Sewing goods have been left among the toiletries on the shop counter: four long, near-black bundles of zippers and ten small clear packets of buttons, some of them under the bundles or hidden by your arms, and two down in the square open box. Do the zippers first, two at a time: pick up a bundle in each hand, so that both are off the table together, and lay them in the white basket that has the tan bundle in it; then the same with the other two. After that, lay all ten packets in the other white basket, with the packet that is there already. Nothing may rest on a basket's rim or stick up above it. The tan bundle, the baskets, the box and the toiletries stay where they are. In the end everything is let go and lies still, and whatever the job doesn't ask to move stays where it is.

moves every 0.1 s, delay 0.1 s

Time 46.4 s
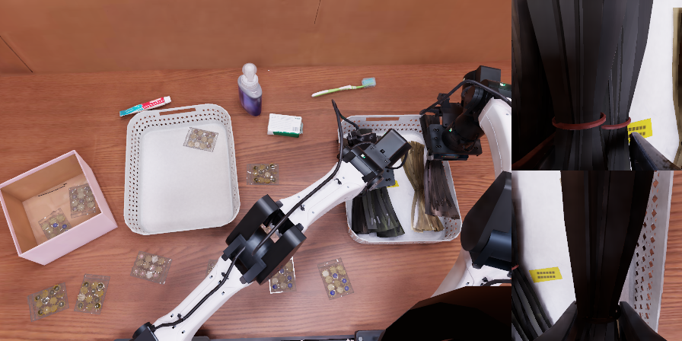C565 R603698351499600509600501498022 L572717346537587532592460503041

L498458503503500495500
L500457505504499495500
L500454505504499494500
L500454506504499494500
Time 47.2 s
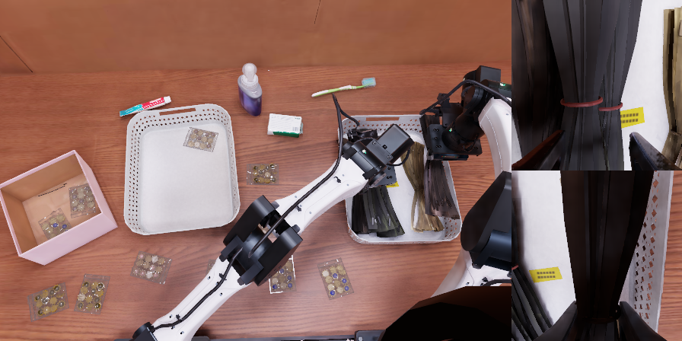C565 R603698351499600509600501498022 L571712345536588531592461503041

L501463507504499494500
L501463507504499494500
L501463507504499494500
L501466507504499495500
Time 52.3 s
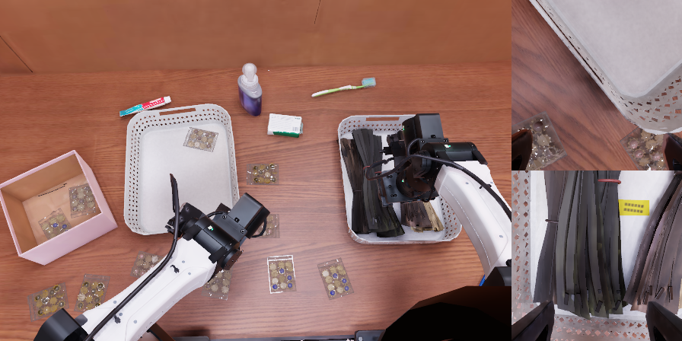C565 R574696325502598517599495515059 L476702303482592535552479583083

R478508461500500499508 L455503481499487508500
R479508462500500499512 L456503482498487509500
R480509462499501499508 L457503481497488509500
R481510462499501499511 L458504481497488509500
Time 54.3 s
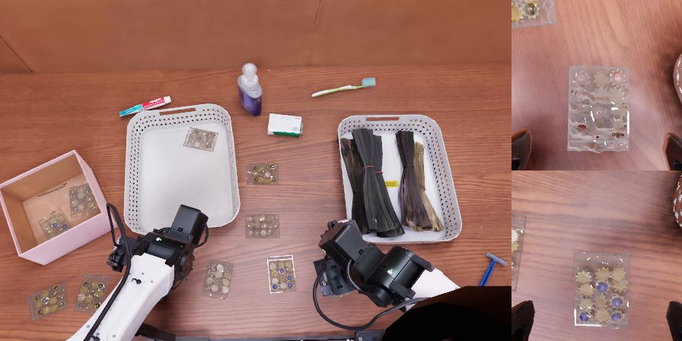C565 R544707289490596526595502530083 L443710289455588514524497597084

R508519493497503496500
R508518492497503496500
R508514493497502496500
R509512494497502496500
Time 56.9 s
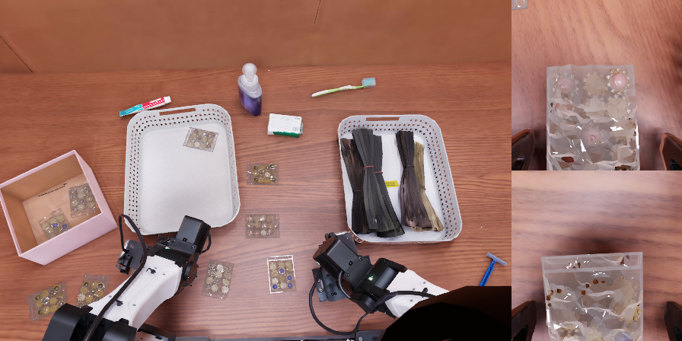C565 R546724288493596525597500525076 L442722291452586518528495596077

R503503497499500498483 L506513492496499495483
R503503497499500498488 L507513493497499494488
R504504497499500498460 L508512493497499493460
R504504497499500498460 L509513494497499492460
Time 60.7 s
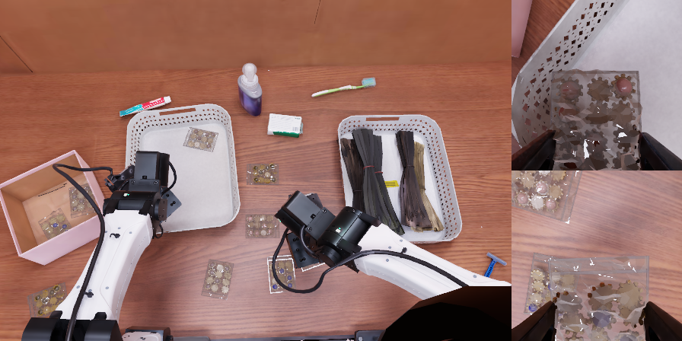C565 R526700300492597521594501533052 L443701320478592532574494567052

R471503514500496500490 L504516540499532500490
R472504514500496500490 L504517540500532500490
R473504513499496500490 L505520538501532501490
R474505513499496499490 L505522537502532501490
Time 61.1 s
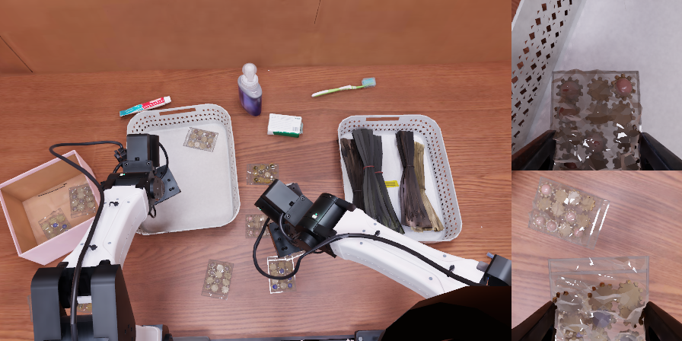C565 R517700305490597521593501536052 L442706334488592538590494544052

R474505512499495499490 L506531528501530501490
R475506510498495498490 L506537522501529501490
R476506510498496498490 L506542510499522501490
R474507511498496498490 L505545501498515500490
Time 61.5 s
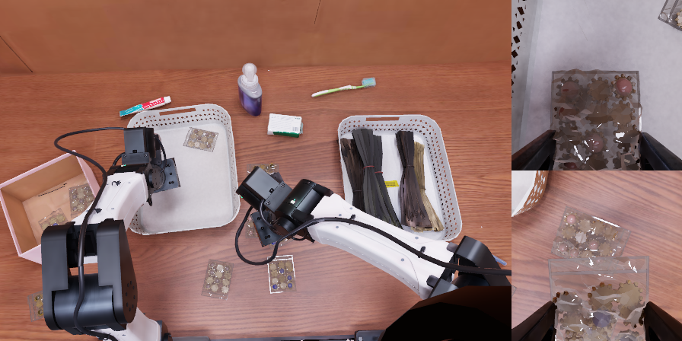C565 R508699311489597521592501539052 L442714344497590543598494519052

R474507511498496498490 L505540494497509499490
R474508511498495498490 L504538487495505499490
R474508511499495498490 L503529486495504499517
R473508511499495498490 L503526485495503498517
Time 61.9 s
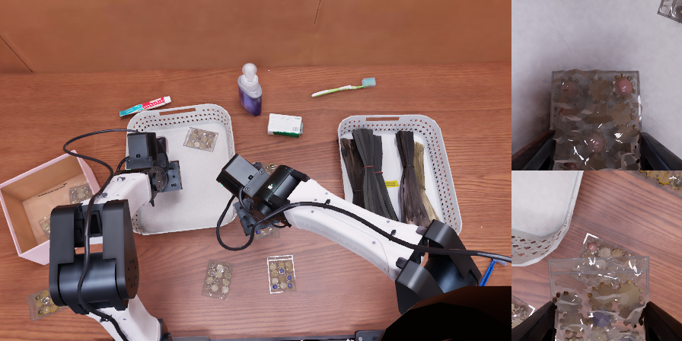C565 R500699316489597521591501542052 L443721347499589546599495511052

R473508510499495498490 L504524483494503498515
R473508511498496498490 L503519485494502498500
R474509511498496498490 L503506488495502498500
R473510512499496499490 L502492492497502498500
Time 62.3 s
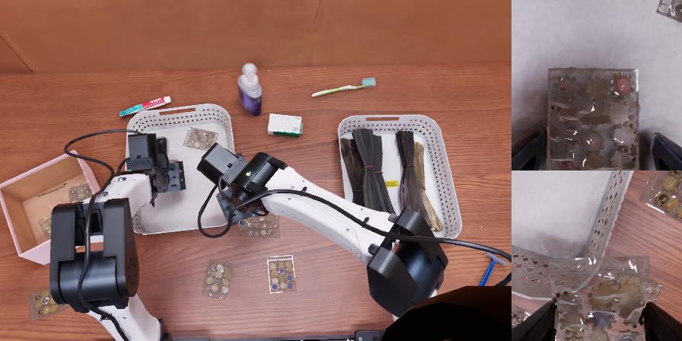C565 R491698321489597521589501546052 L443722347499588547599495510067

R475510510499496499490 L502477495498502498500
R477510508498496498490 L501463498
R481511505498496498490 L500456507505502499500
R480512506498496498490 L498451509506503499500
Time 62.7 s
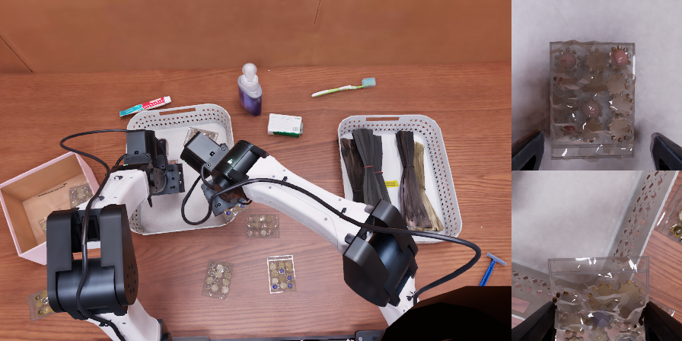C565 R484698326488597521588501548052 L443717344501592539599495511068

R480513506498496498490 L496452505504505498500
R481513506499497498490 L495458503503506497500
R480516505499496498490 L490457503504507497500
R478518507498496498490 L486458500503508498500
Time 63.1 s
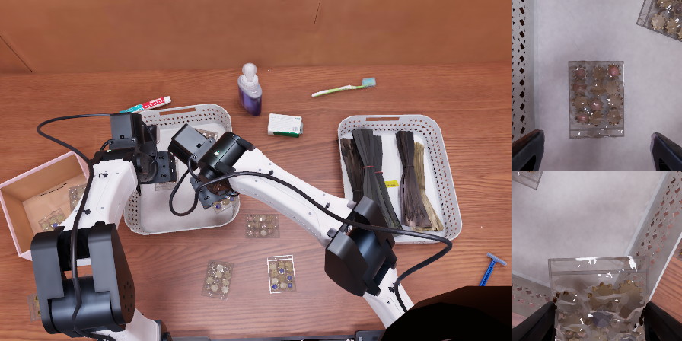C565 R478698330487597520586501550052 L441704344503592539599493509068

R482518505498497498490 L489467501504507498500
R482524505499497499490 L485469501505508499500
R481527506500496499490 L481472496504508499500
R481533506500496500490 L472475494503508500506
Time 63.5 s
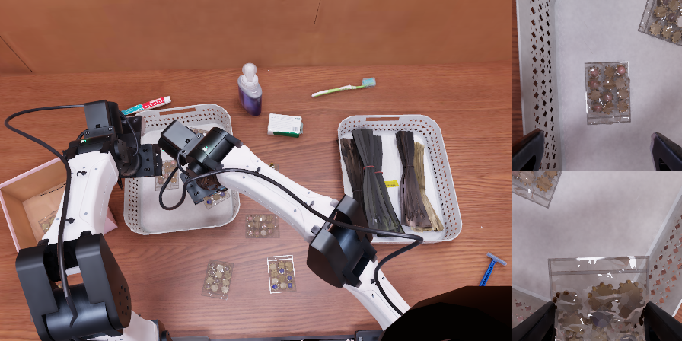C565 R472700333486597521585501553052 L435695343506592538599491506068

R483539504500496499490 L469477494504509500506
R487542501499496498490 L468482494504510500506
R490543499498495497490 L467487493503510500500
R494546497498496496490 L468489494503510500505
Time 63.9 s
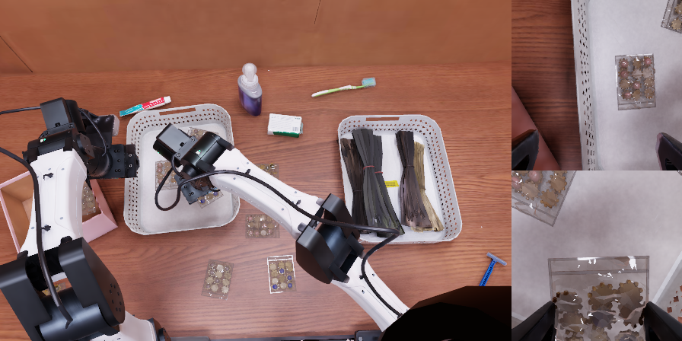C565 R468708336485597521583501555052 L423689339507592538600491503075

R497550496497497496490 L468492494503510499500
R501551493496498495490 L467495494503511499505
R506556490495498494490 L467495493503511499500
R507551489495499494490 L466497494503510499500
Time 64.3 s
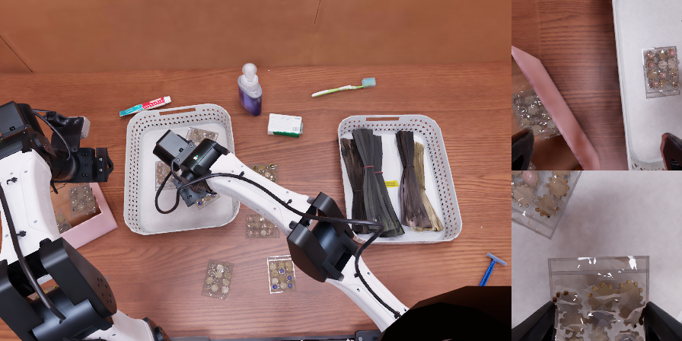C565 R465716337484596522582501557052 L410684335508592539600492499081

R507544489496499494490 L466500495504510499500
R506533490496499495517 L470513494504510499500
R505528490497499496517 L474525493504510498500
R504523491496499496515 L483533495503510497500
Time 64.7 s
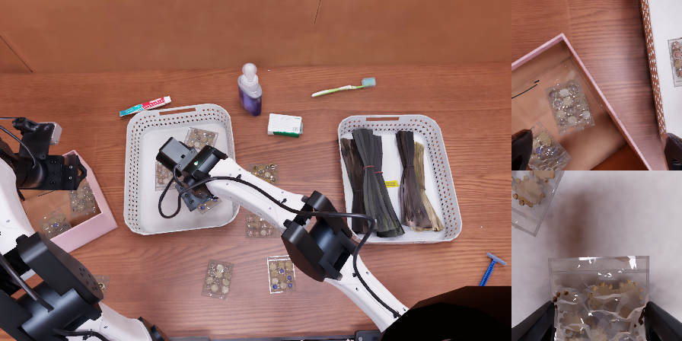C565 R466722337485597521582501557060 L398683331509591541600493495082

R504518490496499496500 L490540495503509497500
R503502492497499497500 L499542496502507497500
R500486495 L503540496501506497500
R497480498500499500500 L505533497500504497500
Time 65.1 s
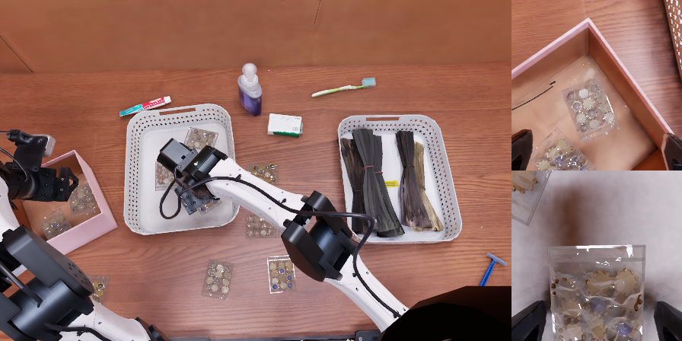C565 R467721336487597519582500557067 L392692330509589544599496489082

R498475503502497503500 L506526497500503496500
R506475502501494501500 L506521497499503496500
R509471502501494501500 L506518498499503496500
R513463506501488503500 L506517498500502496500
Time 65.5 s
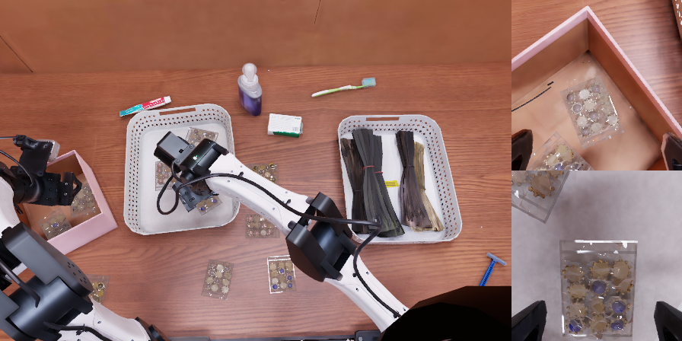C565 R467715335487597519580499560067 L392695330509589544599497488082

R519459511502483503500 L506516498500502496500
R527460515501478502500 L507515497499502495500
R532467514500475500500 L507514497499502495500
R535481512498473498507 L507514497499502495500
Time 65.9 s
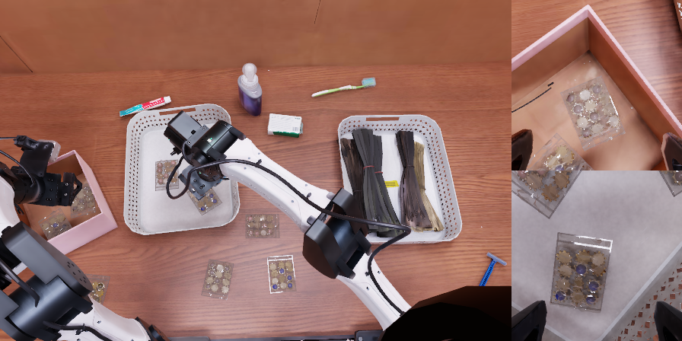C565 R472703339481597518570500572067 L391696330509589544599497488082

R535488511498472497507 L506513497499502496500
R536492510498471498508 L504508499
R537493510498470499505 L501503500
R538494509497470501507
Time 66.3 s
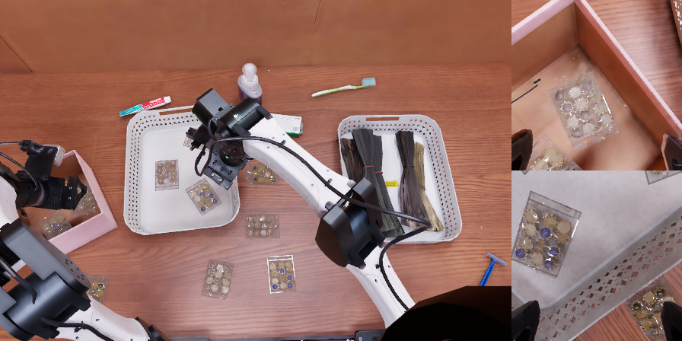C565 R484700344482598510550501587077 L393699330513589543599493486082

R539498508496470501505
R537506508497470502500
R534511508499470504500
R522510503499477504500
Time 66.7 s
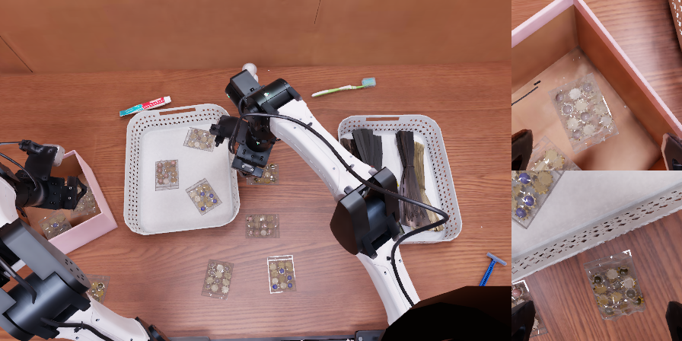C565 R497700349480598502525503597082 L393699330513589544599493486082

R514512501501480504500
R509513500502483505500
R509515498500485504500
R509515497499490503500
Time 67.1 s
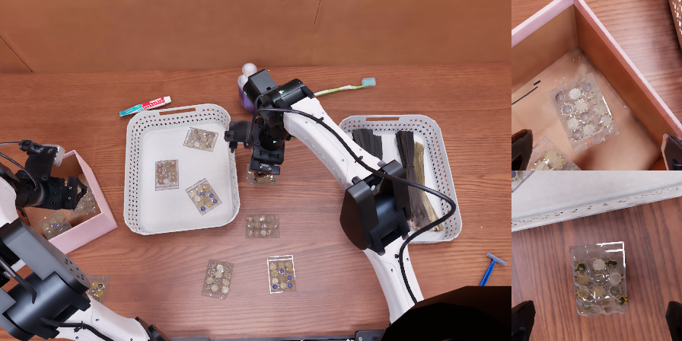C565 R502705351478597499505502600082 L393699330513589544599493486082

R506513498500494502500
R503513495499497501500
R502510495
R502509496
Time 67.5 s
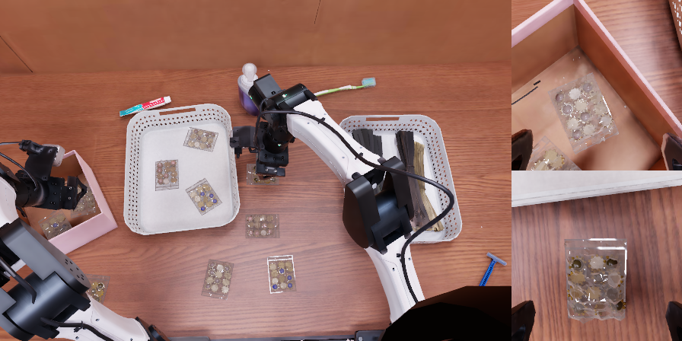C565 R503709352477597498499501600082 L393699330513589544599493486082

R502509495
R502510495
R502510495
R502507495
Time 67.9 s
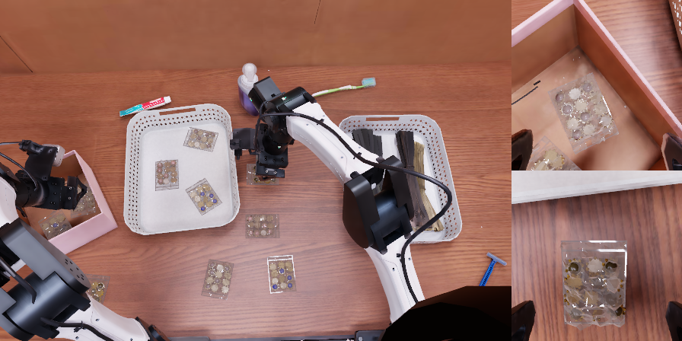C565 R503712352476597499498501600082 L393699330513589544599493486082

R503506494
R503505494
R503505494
R502504495
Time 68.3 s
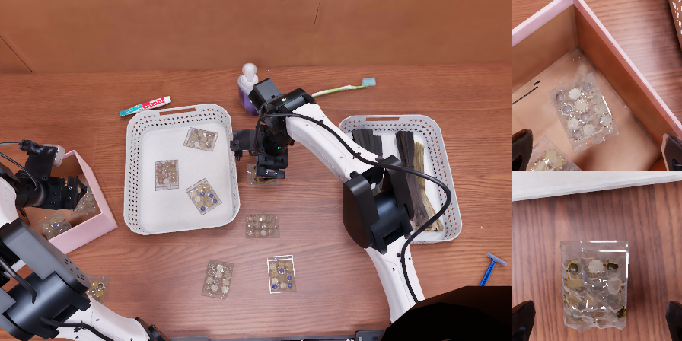C565 R503712352477597499498501600082 L393699330513589544599493486082

R502503495
R502501497
R501499499
R501497500
